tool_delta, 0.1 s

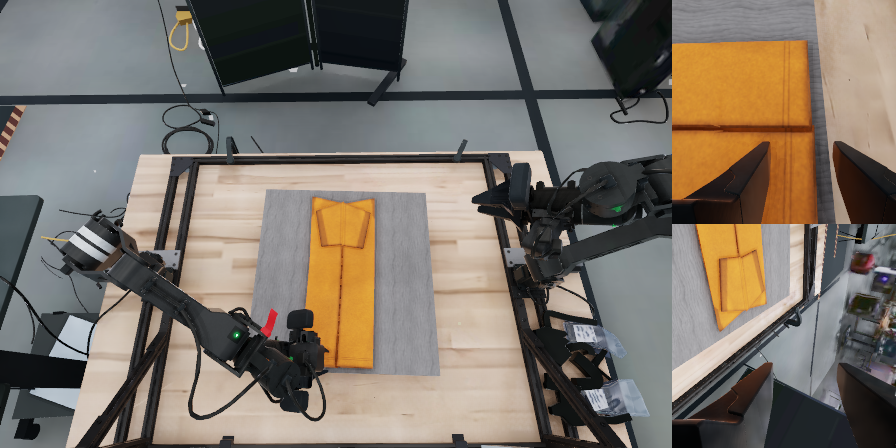R 247 563 295, -80 53 29, -55 -84 2, 33. L -33 812 61, 68 73 -1, -4 3 -100, 33. Camera 926, -1 91 42, 100 1 0

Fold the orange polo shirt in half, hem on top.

R503499506503500499501 L496503502500500499501
